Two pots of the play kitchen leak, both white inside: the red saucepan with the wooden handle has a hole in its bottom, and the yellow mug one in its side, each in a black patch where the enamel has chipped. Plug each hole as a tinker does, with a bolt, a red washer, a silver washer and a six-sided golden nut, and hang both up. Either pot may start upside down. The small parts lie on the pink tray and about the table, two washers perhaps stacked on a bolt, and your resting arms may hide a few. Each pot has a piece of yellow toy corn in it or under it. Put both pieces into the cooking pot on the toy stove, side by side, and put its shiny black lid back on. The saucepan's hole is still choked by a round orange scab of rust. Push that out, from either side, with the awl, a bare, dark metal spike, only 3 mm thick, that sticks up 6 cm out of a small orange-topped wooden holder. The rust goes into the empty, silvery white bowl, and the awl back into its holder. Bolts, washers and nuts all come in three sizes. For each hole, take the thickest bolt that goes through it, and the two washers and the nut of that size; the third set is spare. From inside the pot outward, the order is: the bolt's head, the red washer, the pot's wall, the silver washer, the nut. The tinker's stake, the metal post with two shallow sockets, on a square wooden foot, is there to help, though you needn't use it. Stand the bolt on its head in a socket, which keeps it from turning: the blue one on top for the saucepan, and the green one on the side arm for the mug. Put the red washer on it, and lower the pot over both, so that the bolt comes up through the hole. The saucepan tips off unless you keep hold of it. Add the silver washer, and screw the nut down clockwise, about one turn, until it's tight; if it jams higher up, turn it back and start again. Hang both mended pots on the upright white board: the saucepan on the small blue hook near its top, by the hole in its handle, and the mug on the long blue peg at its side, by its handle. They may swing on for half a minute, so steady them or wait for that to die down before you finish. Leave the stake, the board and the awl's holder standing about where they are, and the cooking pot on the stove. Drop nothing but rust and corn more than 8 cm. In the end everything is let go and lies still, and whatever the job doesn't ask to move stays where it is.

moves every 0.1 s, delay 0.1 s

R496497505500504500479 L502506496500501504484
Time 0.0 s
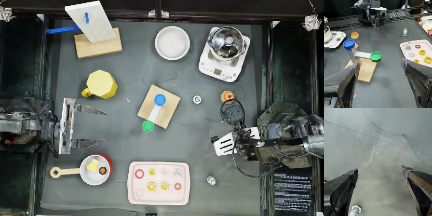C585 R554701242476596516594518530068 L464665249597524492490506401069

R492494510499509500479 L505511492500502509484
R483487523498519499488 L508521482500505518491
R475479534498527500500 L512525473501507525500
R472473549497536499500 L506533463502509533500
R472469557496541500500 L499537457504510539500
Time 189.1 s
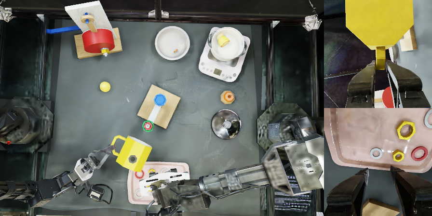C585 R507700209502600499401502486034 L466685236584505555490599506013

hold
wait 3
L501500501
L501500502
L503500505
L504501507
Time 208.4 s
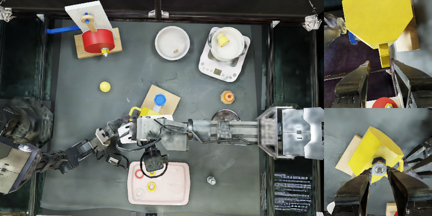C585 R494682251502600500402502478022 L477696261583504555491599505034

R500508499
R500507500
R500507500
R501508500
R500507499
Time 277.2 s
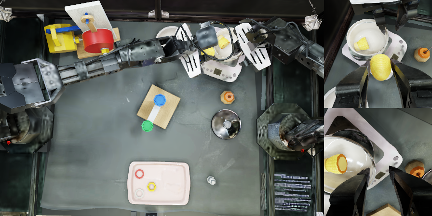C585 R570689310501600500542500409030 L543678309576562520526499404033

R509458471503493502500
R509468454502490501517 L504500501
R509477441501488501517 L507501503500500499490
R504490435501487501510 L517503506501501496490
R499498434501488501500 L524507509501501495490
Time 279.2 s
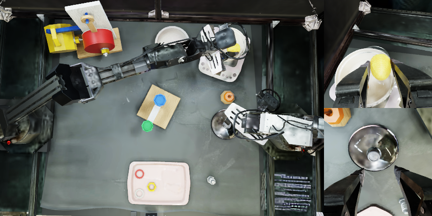C585 R565697252498600502574503433047 L567687316588542521524499403033

L499504506
L499504505
L499501504
L500502502
hold
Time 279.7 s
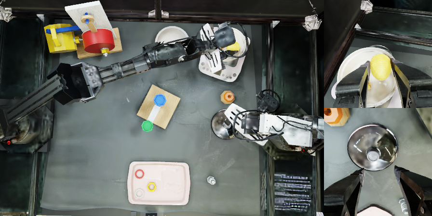C585 R565697252498600502574502432047 L567688317588542522525499403033

hold
hold
hold
L500500500500500499522
L500500500500500499522
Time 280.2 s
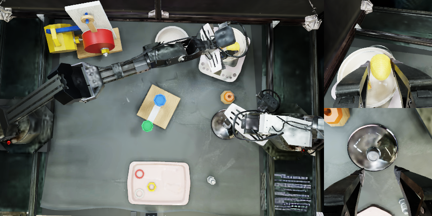C585 R565697252499600502574502432047 L567688317588542522525499403035

L499499500500500499518
L499502499
L499502500
hold
hold
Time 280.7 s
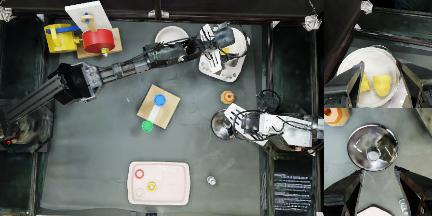C585 R565697252499600502574503432047 L567688317588541522525499403053

L499498500
L500498500
L497492500501500501500
L494486499500500501500
L484478495499500504500
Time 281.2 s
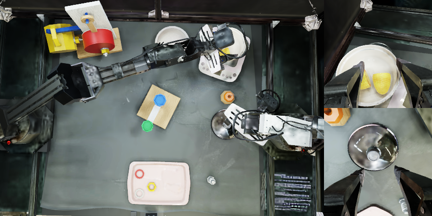C585 R564697252498600502574503433047 L566689317588543522525499403053

L476471494498500505500
L464464487497500507500
L454462485497500509500
L445464480496499511500
L439469477496499512500
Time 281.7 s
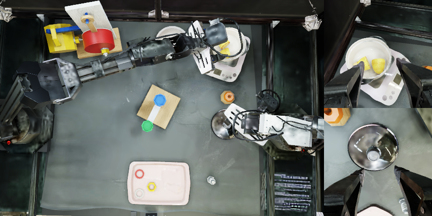C585 R564697252498600502574503433047 L549675312582554520525498403053

L435476477496498513500
L432480475496498513500
L430488474497498513500
L430493473497498512500
L437499475497498511500
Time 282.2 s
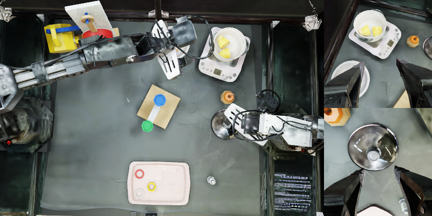C585 R564697252498600502574503433047 L519663304570568521530498405053

L443503477497499510500
L459508482498500509500
L472509487498499507500
L486511491499500505500
L495511493499501503500
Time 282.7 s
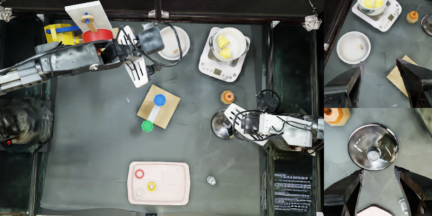C585 R564697252498600502574503433047 L501662299564574521532499405053

L500510494
L501509495
L502509495
L502509496
L502509496
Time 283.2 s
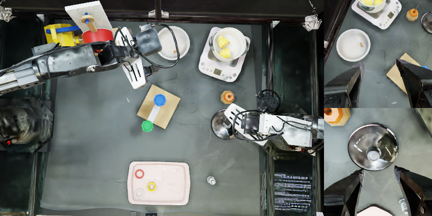C585 R564697252498600502574503433047 L500662298564574521532499405053

L502508498
L501507499
L501505500
L500503500
hold
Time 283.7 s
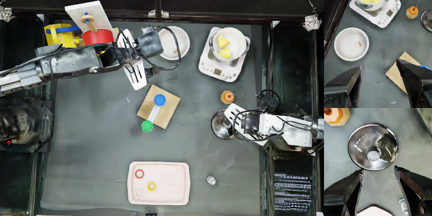C585 R564697252498600502574503432047 L500664297563575520532499405053

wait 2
R499503501
R499507502
R498514504
R499520505
R501524505
